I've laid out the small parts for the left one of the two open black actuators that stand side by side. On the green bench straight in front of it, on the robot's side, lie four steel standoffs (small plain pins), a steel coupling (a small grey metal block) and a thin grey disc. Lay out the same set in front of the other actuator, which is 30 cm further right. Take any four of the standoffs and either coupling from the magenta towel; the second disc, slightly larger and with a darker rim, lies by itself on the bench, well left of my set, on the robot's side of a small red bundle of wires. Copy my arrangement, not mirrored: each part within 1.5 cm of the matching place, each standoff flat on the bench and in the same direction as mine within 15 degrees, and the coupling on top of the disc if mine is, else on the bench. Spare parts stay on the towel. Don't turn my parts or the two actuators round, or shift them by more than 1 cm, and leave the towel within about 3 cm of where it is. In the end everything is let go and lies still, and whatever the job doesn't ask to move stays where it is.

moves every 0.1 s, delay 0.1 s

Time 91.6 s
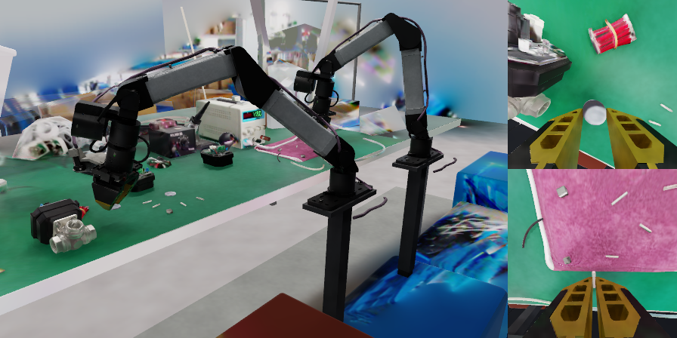C517 R550586612487599505569505573003 L421590471473596505521501598031

R481502475498504497500
R483503476499504497500
R482503475499505496500
R476504471499504496500
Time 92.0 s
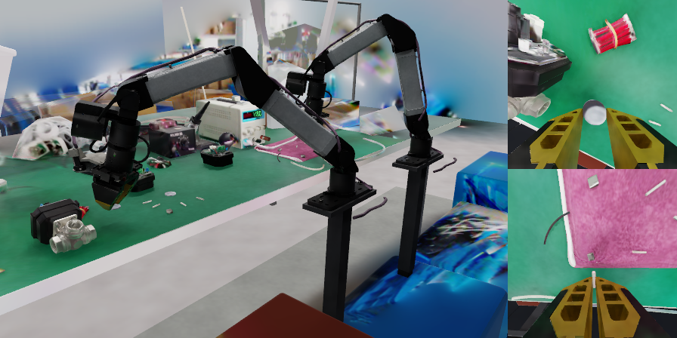C517 R543586602488599503569506572003 L421590471473596505521501598031

R481504477499503497500
R483504477499504497500
R482504476500504496500
R476505471500504496500
